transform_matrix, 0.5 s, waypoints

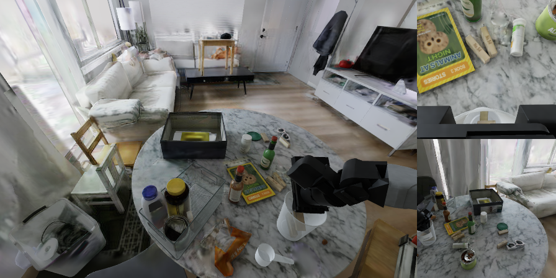R 374 21 94, 36 -41 -84, -69 -72 5, 21. Camera 358 433 589, 58 -53 -62, -65 -76 3
matrix: 0.622 -0.694 0.363 0.374 -0.563 -0.718 -0.409 0.021 0.545 0.050 -0.837 0.094; gripper: 0.021

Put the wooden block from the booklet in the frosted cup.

matrix: 0.592 -0.695 0.407 0.380 -0.570 -0.719 -0.399 0.023 0.570 0.004 -0.822 0.092; gripper: 0.036
